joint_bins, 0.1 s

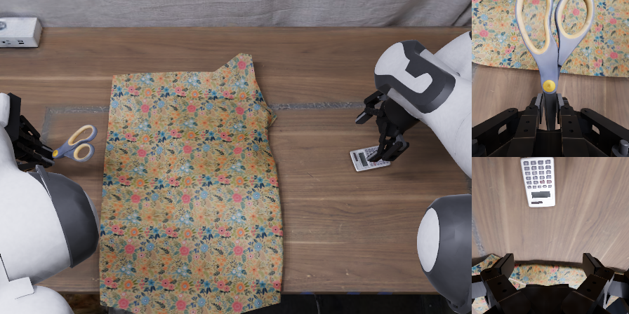R joints -6 22 -3 -113 31 125 7, 586 -256 148, -4 42 -91, -99 -15 -2, 85. L joints -2 28 33 -108 -46 110 92, 550 429 153, 4 -50 -86, -99 -12 2, 16. Camera 35 32 1146, 46 -1 -89, -1 -100 0

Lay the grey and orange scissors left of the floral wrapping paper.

132 132 124 129 118 136 133 255 127 132 130 130 132 135 126 0
